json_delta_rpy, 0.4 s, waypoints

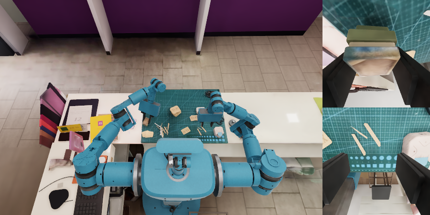R 372 -224 107, -12 0 -99, 0 -100 0, 53. L 432 184 46, -53 23 -82, -40 -91 1, 36. Camera -163 44 1284, 49 3 -87, 1 -100 -3

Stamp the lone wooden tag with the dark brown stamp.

{"right": {"position": {"x": -0.2, "y": 0.1, "z": -0.1}, "grip": 0.75}, "left": {"position": {"x": 2.4, "y": 12.9, "z": -8.0}, "rotation": {"roll": 0.5, "pitch": 0.5, "yaw": -2.6}, "grip": 0.43}}
